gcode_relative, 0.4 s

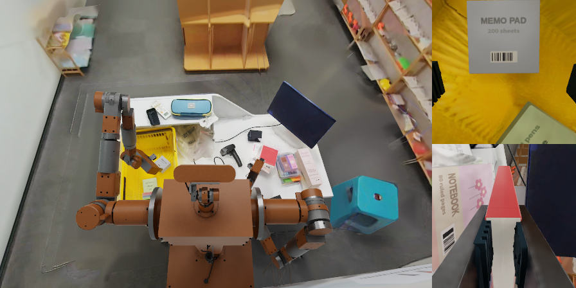R 369 -290 138, 82 -49 -31, 27 -16 95, 11. L 367 313 106, 25 -24 -94, -69 -72 -1, 88. Camera -176 -23 1370, 47 -1 -88, -1 -100 1

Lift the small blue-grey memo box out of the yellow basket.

T1 G91 G1 X0.9 Y-0.2 Z-26.6 A-1.8 B-3.7 C-0.2 S0.0
T2 G91 G1 X11.9 Y-9.1 Z-40.8 A-0.2 B0.3 C0.8 S88.0
